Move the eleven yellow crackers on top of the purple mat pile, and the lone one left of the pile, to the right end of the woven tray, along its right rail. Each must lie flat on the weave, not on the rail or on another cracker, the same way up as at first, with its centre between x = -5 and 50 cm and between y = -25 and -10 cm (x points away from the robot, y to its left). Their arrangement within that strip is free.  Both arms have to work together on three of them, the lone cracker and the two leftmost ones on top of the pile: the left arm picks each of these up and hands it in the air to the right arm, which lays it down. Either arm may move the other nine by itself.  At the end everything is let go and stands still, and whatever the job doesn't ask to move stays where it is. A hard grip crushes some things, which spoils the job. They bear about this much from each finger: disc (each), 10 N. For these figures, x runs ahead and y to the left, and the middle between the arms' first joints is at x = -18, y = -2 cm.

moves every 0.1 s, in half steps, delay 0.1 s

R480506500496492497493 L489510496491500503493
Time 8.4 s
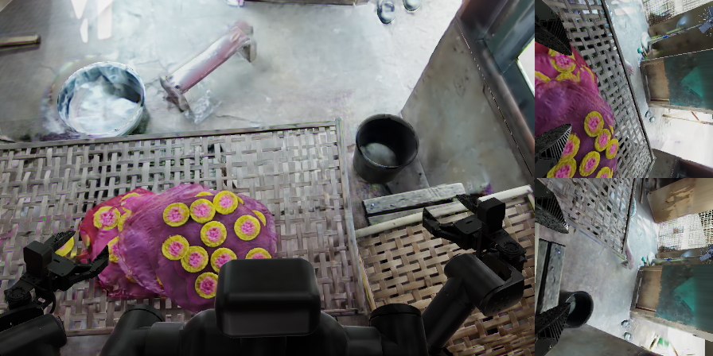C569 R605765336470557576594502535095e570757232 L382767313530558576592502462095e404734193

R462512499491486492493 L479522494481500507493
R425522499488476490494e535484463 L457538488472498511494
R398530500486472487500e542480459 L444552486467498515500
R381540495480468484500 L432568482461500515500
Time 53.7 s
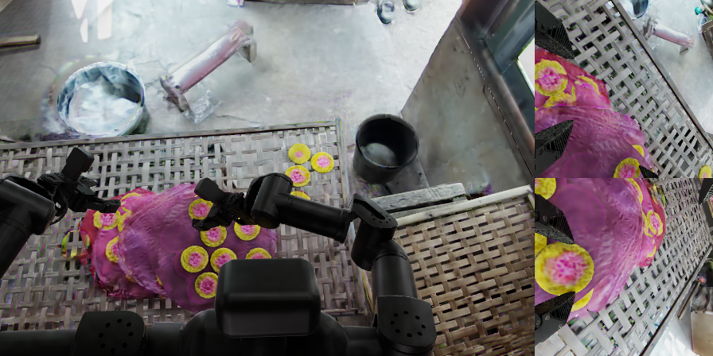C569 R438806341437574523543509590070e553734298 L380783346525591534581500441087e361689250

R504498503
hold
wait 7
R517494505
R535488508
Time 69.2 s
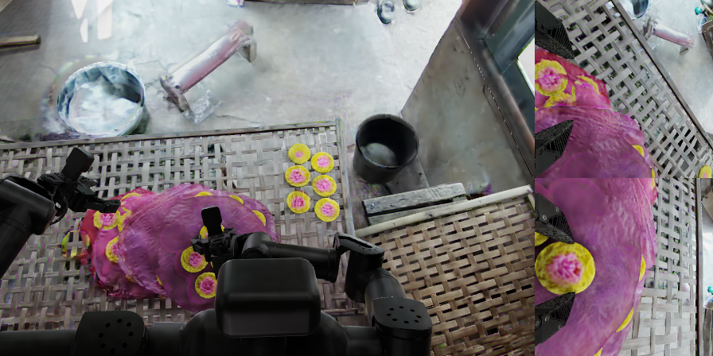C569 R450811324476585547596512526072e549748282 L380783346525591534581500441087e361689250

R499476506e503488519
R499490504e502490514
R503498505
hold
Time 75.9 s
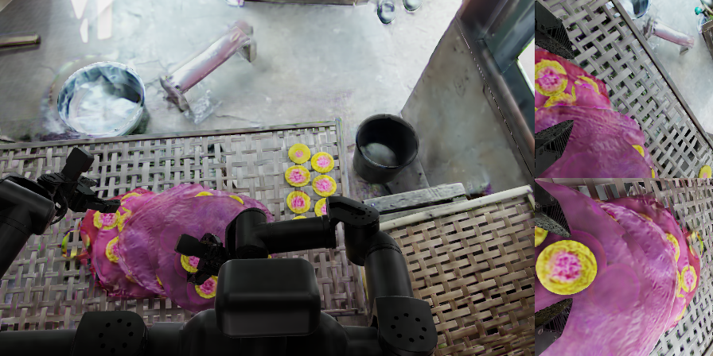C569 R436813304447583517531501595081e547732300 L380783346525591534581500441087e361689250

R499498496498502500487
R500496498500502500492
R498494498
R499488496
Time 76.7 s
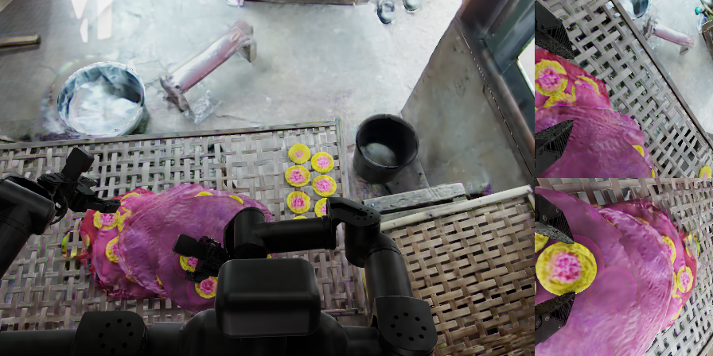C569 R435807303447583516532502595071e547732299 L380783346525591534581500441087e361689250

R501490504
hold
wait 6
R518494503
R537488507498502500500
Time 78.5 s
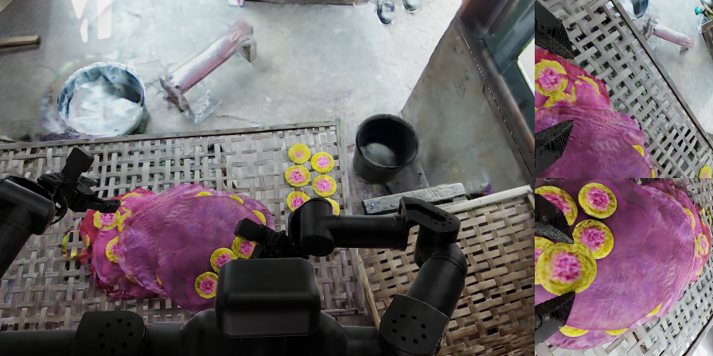C569 R481805312449584519541504591071e590722291 L380783346525591534581500441087e361689250

R641518527498512498500
R642520525496512497500
R640526523496510497500
R642528525499510496500
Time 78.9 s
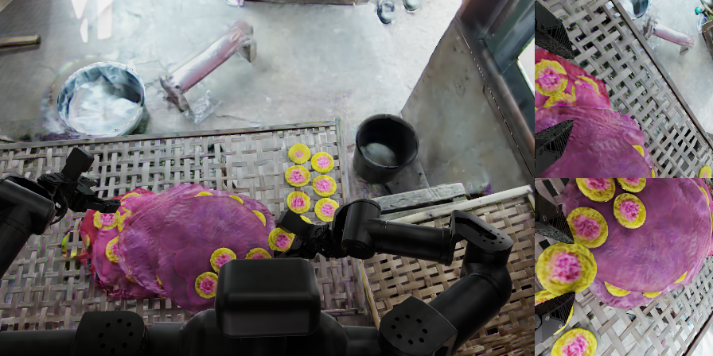C569 R507808318450584521546505588071e607713279 L380783346525591534581500441087e361689250

R636536522499510496500
R630540521498508498500
R607546513496506497500
R588550507497506495500
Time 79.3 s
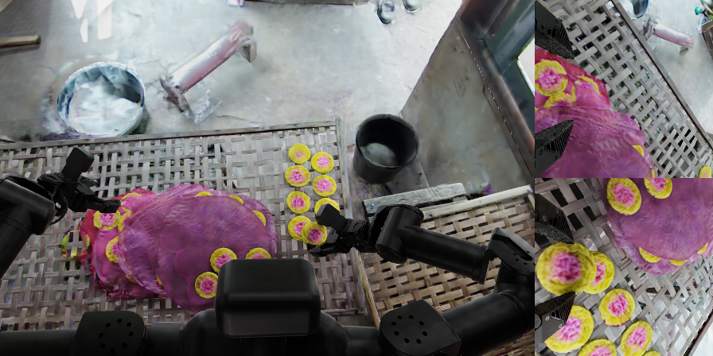C569 R531814323452585523551505586071e615707269 L380783346525591534581500441087e361689250

R549544500
R527540495
R507526493498498502511
R501518492498498502511
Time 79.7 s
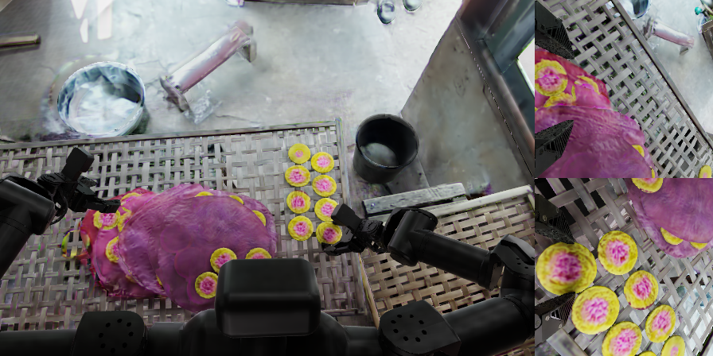C569 R538821324453585524551505586072e616707267 L380783346525591534581500441087e361689250

R499510494498500500510
R499508494498500500505
R499504496
R499504496
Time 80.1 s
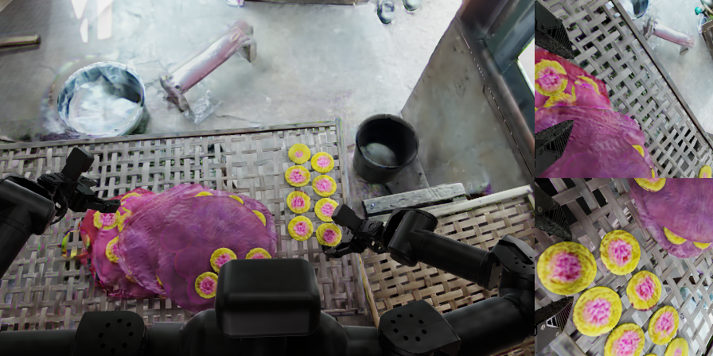C569 R538822324453585523552505586082e616708267 L380783346525591534581500441087e361689250

R497504495
R497504495
R499504496
R501502496
hold
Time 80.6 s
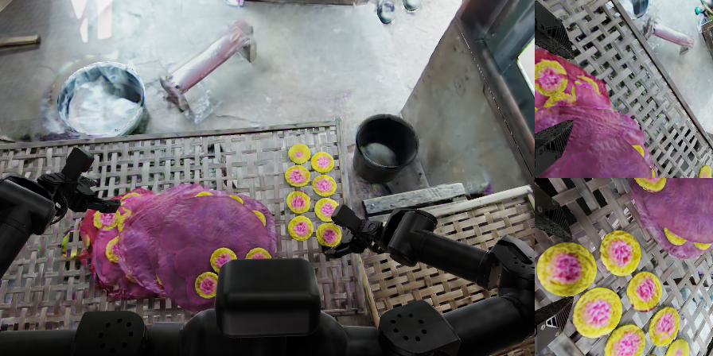C569 R538822323453585523551505586082e616708267 L380783346525591534581500441087e361689250

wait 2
R494484497500500500506
R487466494502498500506
R457448490504494501505
R430440484504492499500
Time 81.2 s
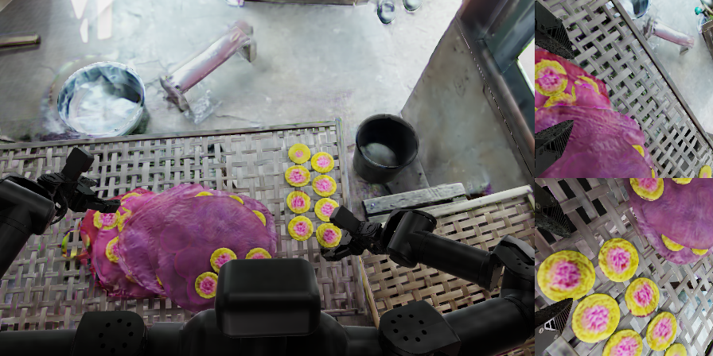C569 R535818320453586522550505586087e616707268 L380783346525591534581500441087e361689250

R397444472504486501500
R382450467506480503500
R376464464506478503500
R375472462506478501500
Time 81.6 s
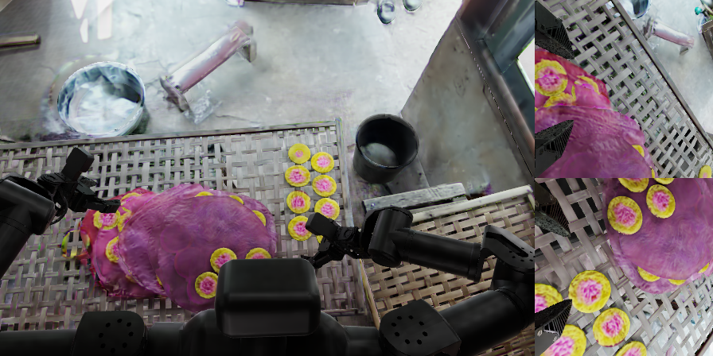C569 R515809313451585519541503591088e611710275 L380783346525591534581500441087e361689250

R375480460504478501500
R373484459504478503500
R392496467504480503500
R408506472504482501500
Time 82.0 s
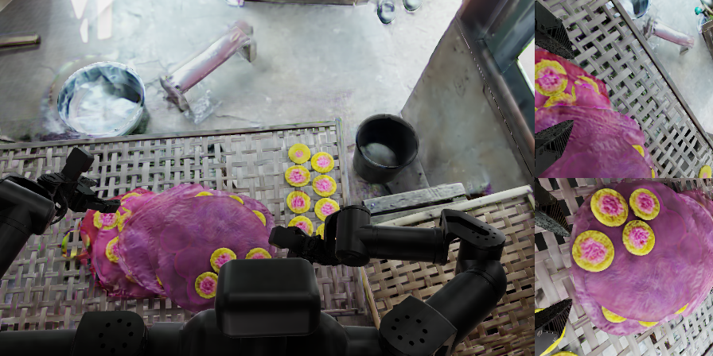C569 R492807305449585514527501596088e600717286 L380783346525591534581500441087e361689250

R443516480504484499500
R462518483502486500500
R487514496
R494504501
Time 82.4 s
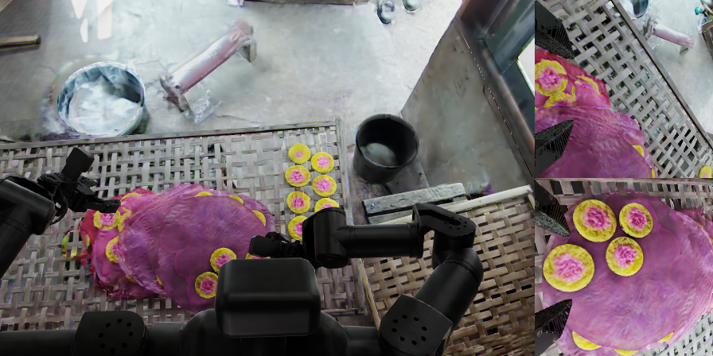C569 R484810302448585511519499598088e592721291 L380783346525591534581500441087e361689250

hold
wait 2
R500512502502500502500
R498524502
R503534494502502502500
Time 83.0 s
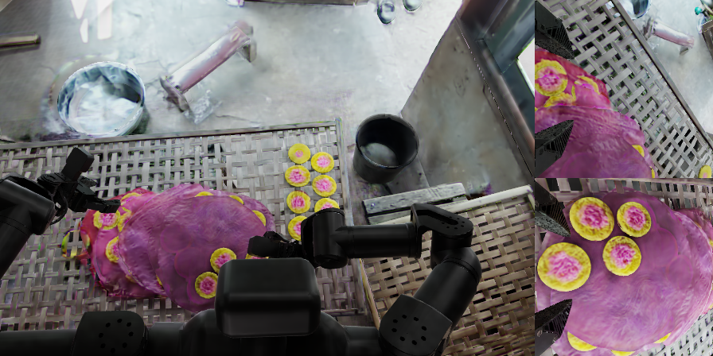C569 R483812303447584512519498598088e591722291 L380783346525591534581500441087e361689250

R503534496
R505528493
R504522499500500500500
R500510498502500500489
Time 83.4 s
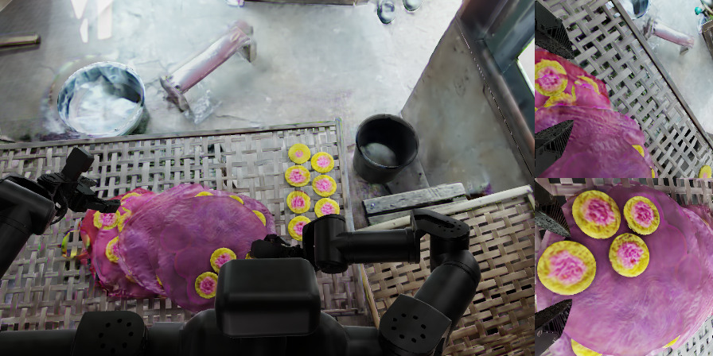C569 R483817303446583513519497598088e592724289 L380783346525591534581500441087e361689250

R501504496500500500489
R498498498500500500482
R498496500500500500487
R502496502500500500491
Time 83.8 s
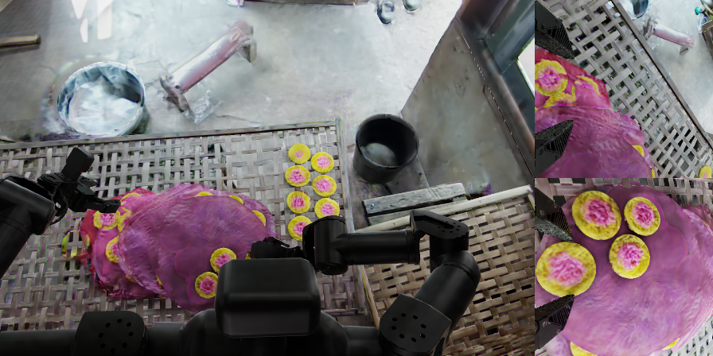C569 R482817302445583512519498598074e591725289 L380783346525591534581500441087e361689250

R505496505500500498495
R505488505
R505480505
R501468506
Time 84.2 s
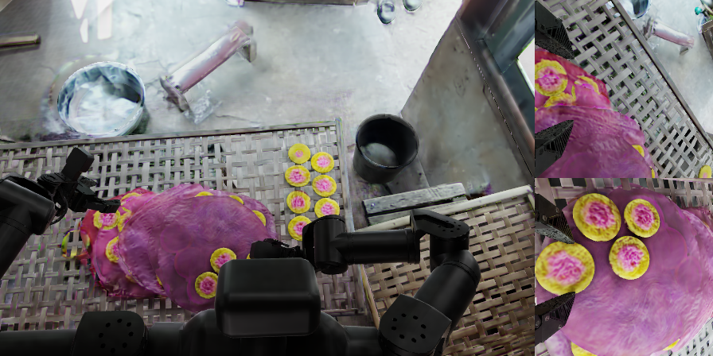C569 R483815301446583512519498598071e592724289 L380783346525591534581500441087e361689250

R501464508
R501474508
R501488508
R503498505
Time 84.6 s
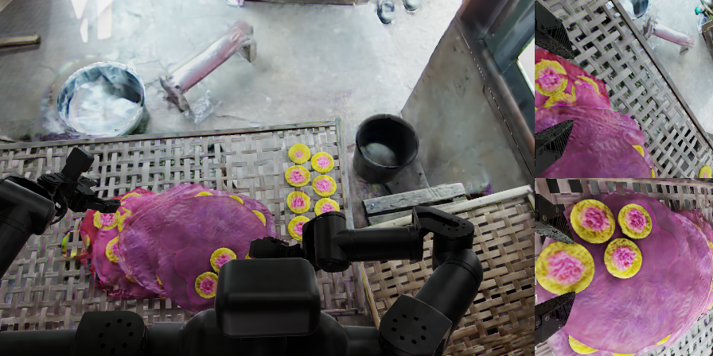C569 R483811302446583512519498598071e592722290 L380783346525591534581500441087e361689250

R501498504
R501498504
R501498504
R501498504
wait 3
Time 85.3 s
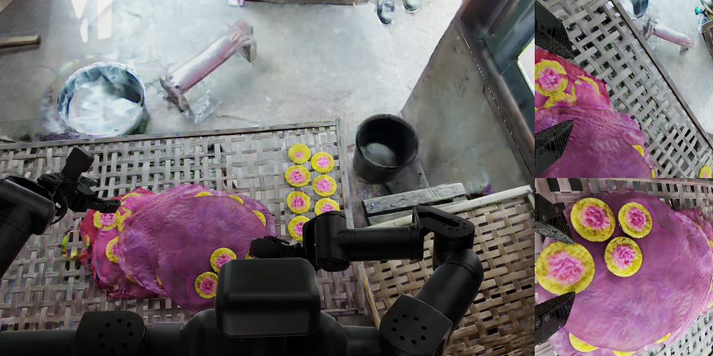C569 R483811302446583513519497598071e594722289 L380783346525591534581500441087e361689250

hold
R516490503500508500500
R532478506498518500500
R572484509494528499500
R602492512492532499500
R621516515492536497500
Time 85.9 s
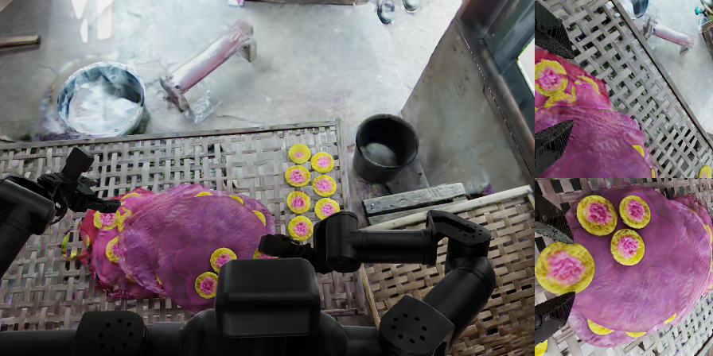C569 R495807304449584519535500594071e601719283 L380783346525591534581500441087e361689250

R619530517494536497500
R594550508492532497500
R569562500492528497500
R536556494494518497500
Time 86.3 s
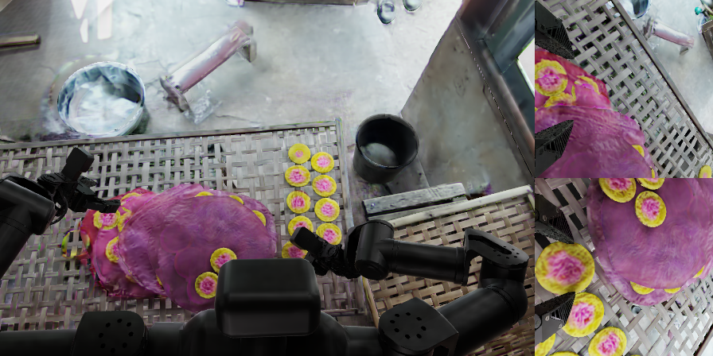C569 R513814309455585528556502583071e611715273 L380783346525591534581500441087e361689250

R516546489496508497500
R501526494498502500511
R499516492498500500511
R497508495498500500509
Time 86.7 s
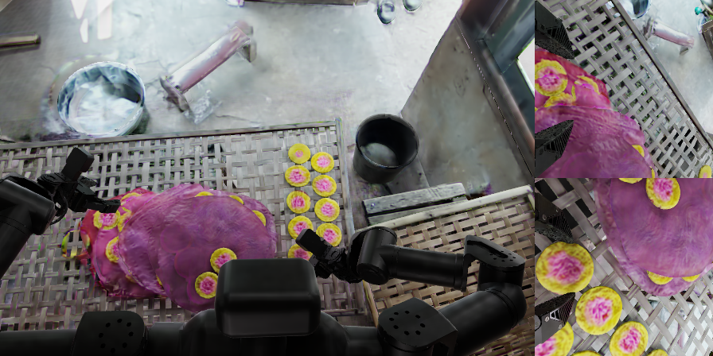C569 R515820308457586528559503581077e611717271 L380783346525591534581500441087e361689250

R497506493498500500505
R499504496
R499504496
R499504496
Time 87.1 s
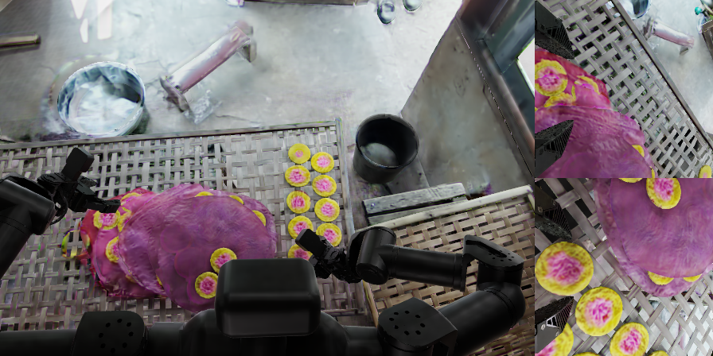C569 R515821308458586528559503581082e610717271 L380783346525591534581500441087e361689250

R499504496
R499502496
R500502498
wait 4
R493480495500498500506
R485460491502498500506
R447442480504492503505
R416438467504488503500
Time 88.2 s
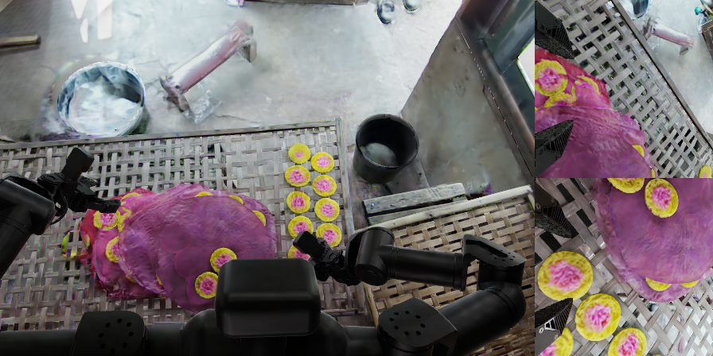C569 R512815304458587527558503582087e608718273 L380783346525591534581500441087e361689250

R382446453506482503500
R373458447508480503500
R366472440505478505500
R367482436503478505500
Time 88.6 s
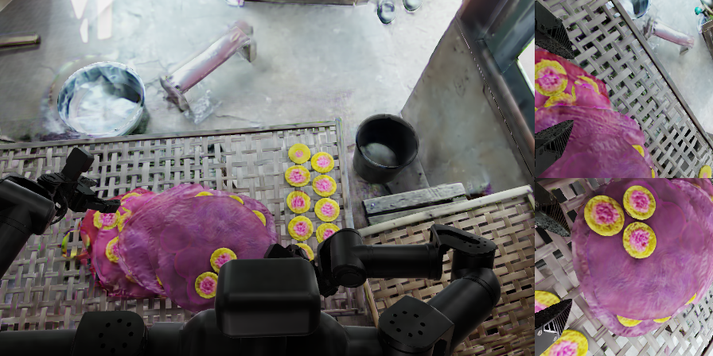C569 R489807294454585525547500588088e597726282 L380783346525591534581500441087e361689250

R382498441504478503500
R398508446504478503500
R433518464504484503500
R459522479504488503500
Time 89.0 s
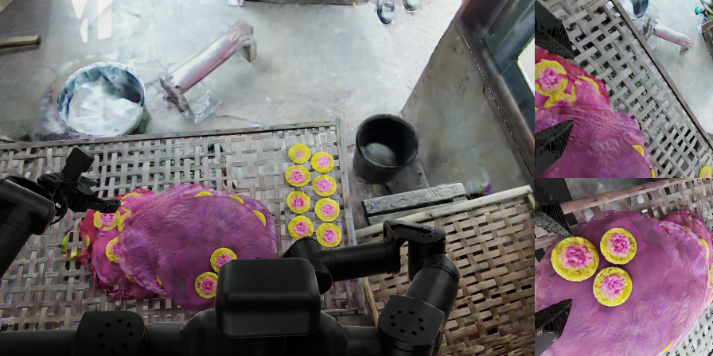C569 R469808285449584521534498594088e581734288 L380783346525591534581500441087e361689250

R485516491502494500500
R494504497
hold
hold
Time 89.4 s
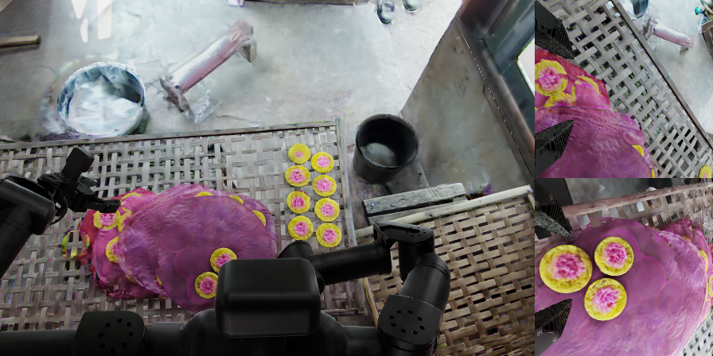C569 R468810283448583520532497595088e578736288 L380783346525591534581500441087e361689250

hold
R500510502
R500522502
R502530498502500500500
R502532498504500501500
R503526496
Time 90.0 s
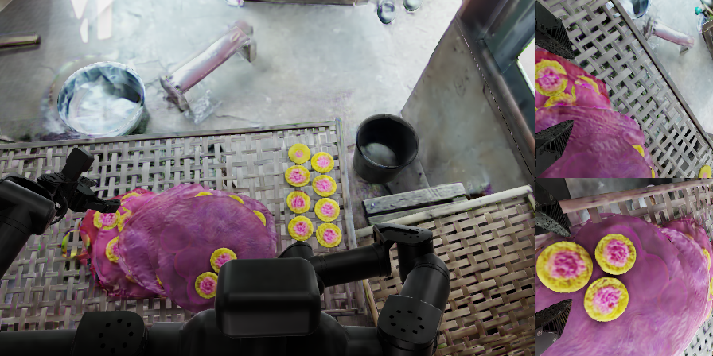C569 R467815284448582522532495595088e578737287 L380783346525591534581500441087e361689250

R503520496
R500508498500500500489
R500502498500500500489
R498498498500500500483
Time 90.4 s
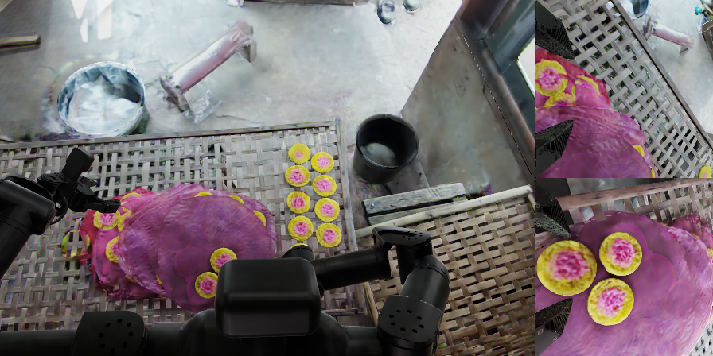C569 R468818284448583522532495595081e578738287 L380783346525591534581500441087e361689250

R498496498500500500487
R498494498500498500492
R503496496
R502488498
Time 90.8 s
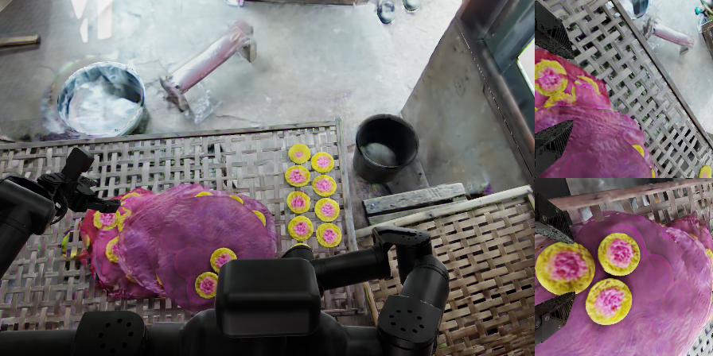C569 R467817284448583522531495595071e578738287 L380783346525591534581500441087e361689250

R502480500
R501468506
R501464508
R499476508
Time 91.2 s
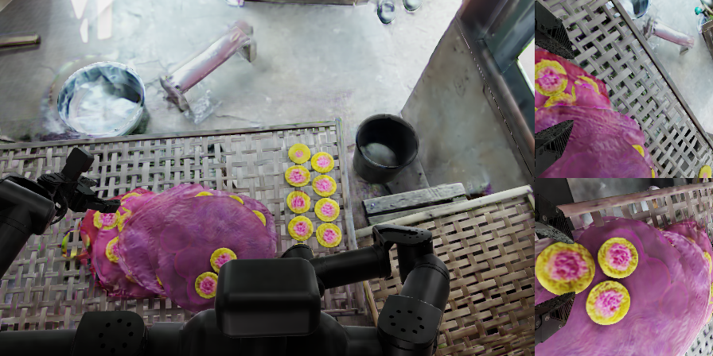C569 R468812283448583521531496595071e578737288 L380783346525591534581500441087e361689250

R501490508
R501498504
R501498504
R501498504
R501498504
R501498504
hold
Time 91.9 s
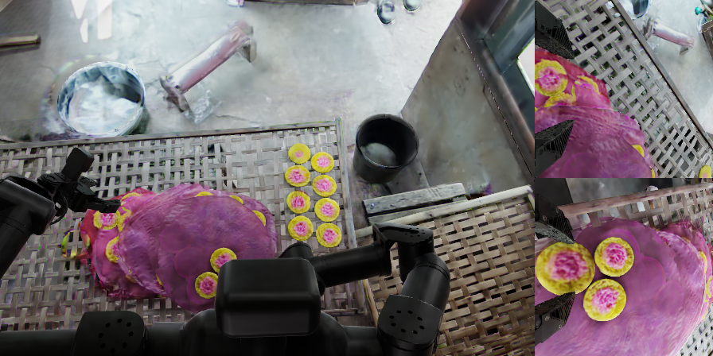C569 R467811283448583522531495595071e578736288 L380783346525591534581500441087e361689250

hold
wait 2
R517492505498504500500
R533484510498506500500
R569484522498508500500
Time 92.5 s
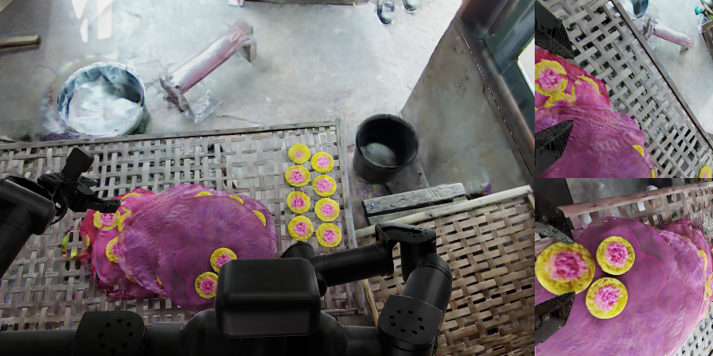C569 R471809284449583522533496594071e583734287 L380783346525591534581500441087e361689250

R599486527496508499500
R624494536496512497500
R632498537496512497500
R636506536494512497500
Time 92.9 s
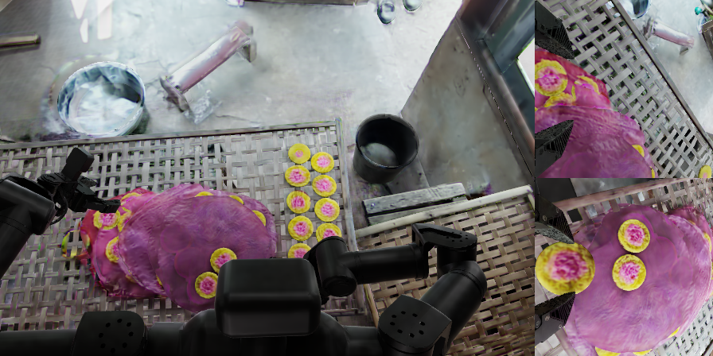C569 R491807290449583522538499592071e600723280 L380783346525591534581500441087e361689250

R635510538494514497500
R636514536495514495500
R637518532495514495500
R628526533496514497500
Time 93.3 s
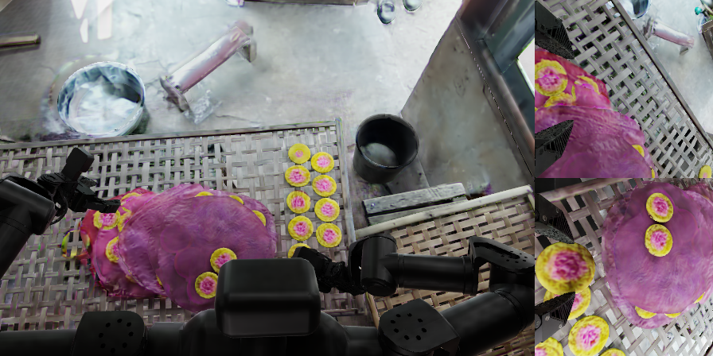C569 R516809296452585522545502589071e615709267 L380783346525591534581500441087e361689250

R625536530496512497500
R602544522497510495500
R579550514497508495500
R542544501
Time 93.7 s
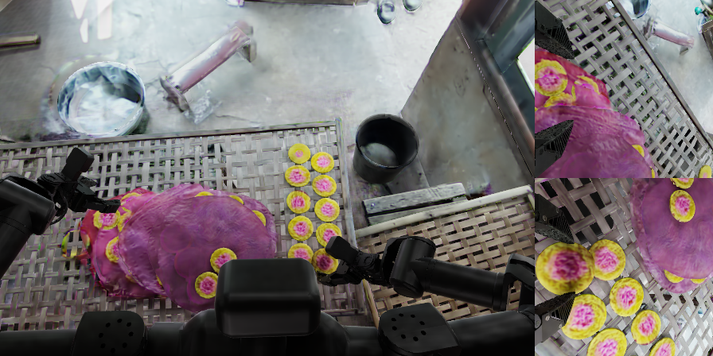C569 R535816303454585525551503586071e621702258 L380783346525591534581500441087e361689250

R523538496
R505526493498500500511
R499516492498498502511
R499508494498498502510
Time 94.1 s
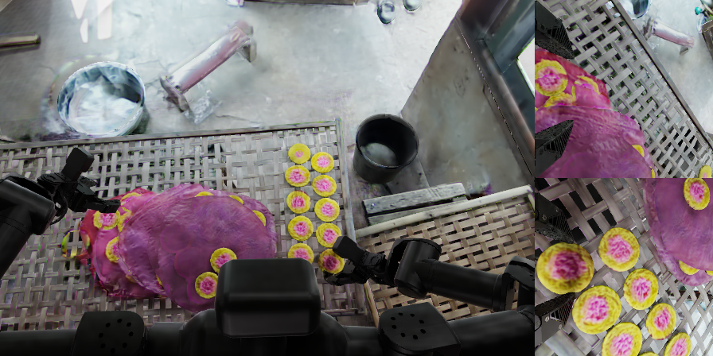C569 R538820303455586524552503586077e621703257 L380783346525591534581500441087e361689250

R499506494498500500505
R497504493
R497504495
R497502495
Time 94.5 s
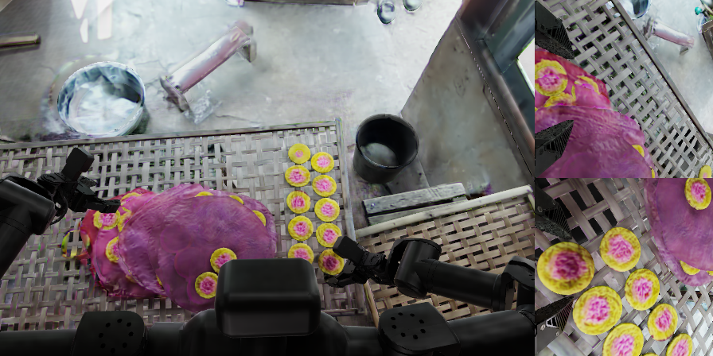C569 R538821303455586524552503586082e620704258 L380783346525591534581500441087e361689250

R499502496
R501502496
hold
hold
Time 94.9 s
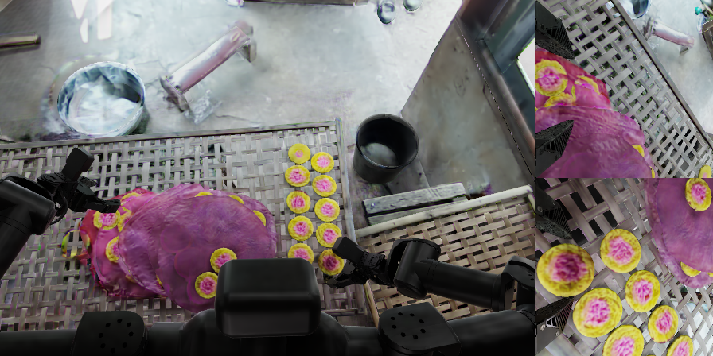C569 R538821302455586524551504586082e620704258 L380783346525591534581500441087e361689250

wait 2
R490482500500500500506
R480464500500500500506
R436448507504492503505
R403444509506484503500
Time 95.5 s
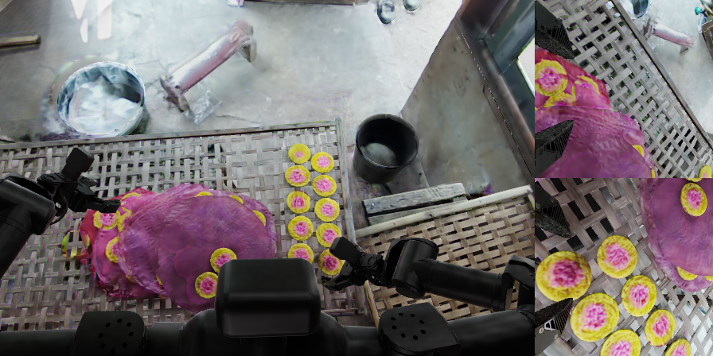C569 R534817301455587522551504586087e619705261 L380783346525591534581500441087e361689250

R368446509507474505500
R360454510507470505500
R355464507507466505500
R353468507509462506500
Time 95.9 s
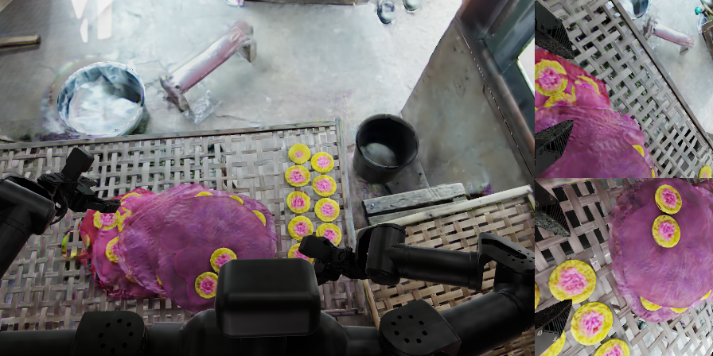C569 R509809301450585515533503594088e610711275 L380783346525591534581500441087e361689250

R353476507509462508500
R353480507507462507500
R357488505507462505500
R355488507507462505500
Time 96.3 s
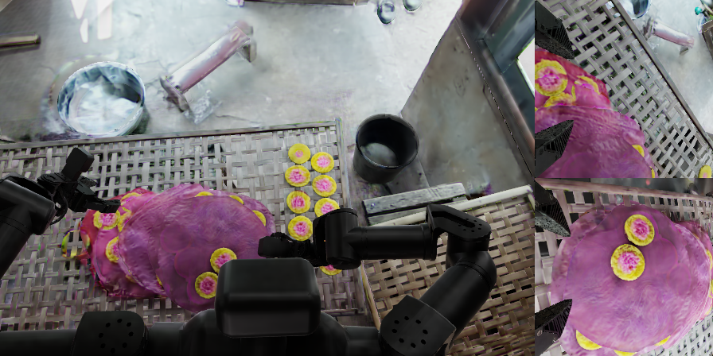C569 R481806301444582504507499600088e592718292 L380783346525591534581500441087e361689250

R373498504507466505500
R390504503508468503500
R429514500506474501500
R451514504506480503500
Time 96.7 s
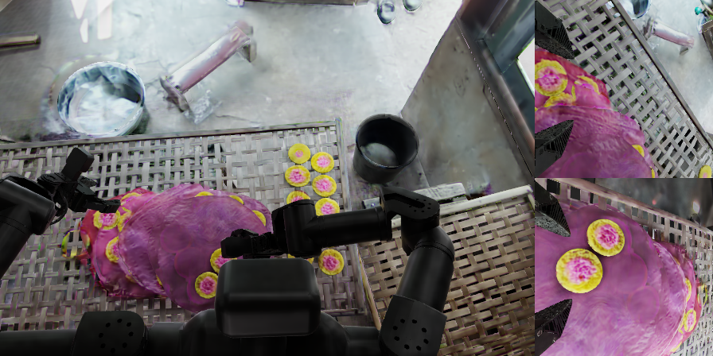C569 R459807301441581495484495599088e575720302 L380783346525591534581500441087e361689250

R483514503502490500500
R495504503
R499498504
R499498504
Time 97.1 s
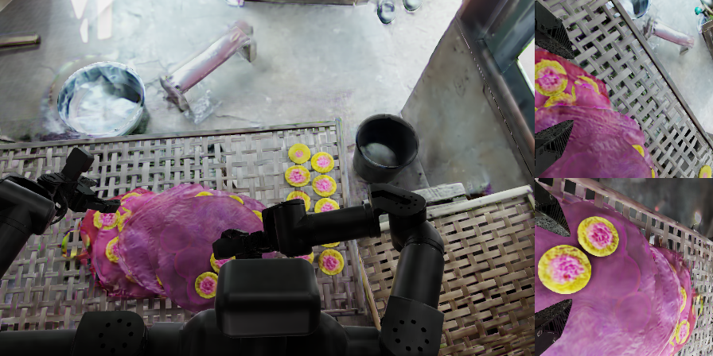C569 R457809301442581493480495598088e570720304 L380783346525591534581500441087e361689250

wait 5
R500510502
R500522502
R502532498
R503532494
